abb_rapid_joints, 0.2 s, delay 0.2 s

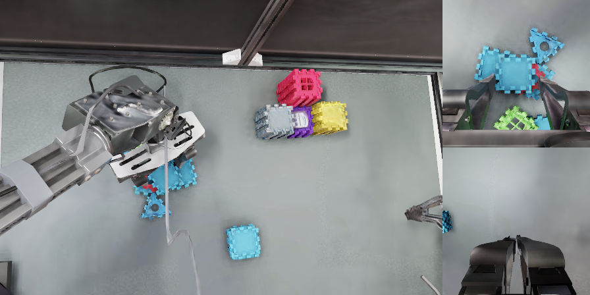R joints -44 -28 58 21 40 32, 133 -256 105, 8 43 -90, 2 -90 -43, 0. L joints 42 22 17 -14 55 -71, 231 153 25, -23 -9 -97, -47 88 3, 54. Camera 144 192 713, 16 -20 -96, -5 -98 20
T_ROB_R: MoveAbsJ [-43.8,-28.1,58.2,21.1,39.7,32.2], vmax, fine, tool0;
T_ROB_R: g_MoveTo 0.0;
T_ROB_L: MoveAbsJ [41.9,22.1,16.8,-14.4,54.8,-70.9], vmax, fine, tool0;
T_ROB_L: g_MoveTo 54.3;

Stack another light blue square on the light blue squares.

T_ROB_L: MoveAbsJ [41.9,22.4,16.9,-14.5,54.7,-70.9], vmax, fine, tool0;
T_ROB_L: g_MoveTo 53.9;
